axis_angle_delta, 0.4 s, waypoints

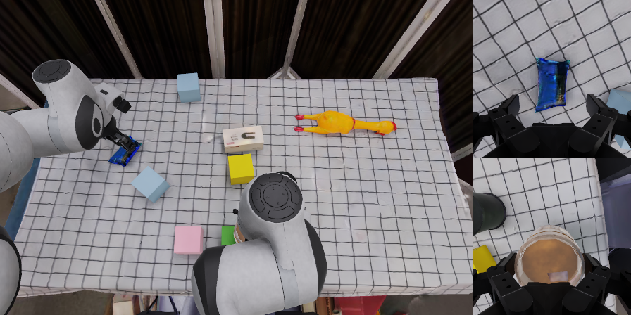R 305 -70 166, -1 1 -100, -97 25 1, 80. L 572 324 85, 0 0 -100, -50 -87 0, 85. Camera 223 -22 838, 37 -1 -93, 0 -100 1

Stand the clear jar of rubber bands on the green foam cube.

right position: -0.8 3.9 -0.5; rotation: -0.69 -0.69 -0.20 1.2; gripper: 4.0
left rotation: 0.48 -0.73 -0.49 0.1; gripper: 8.5
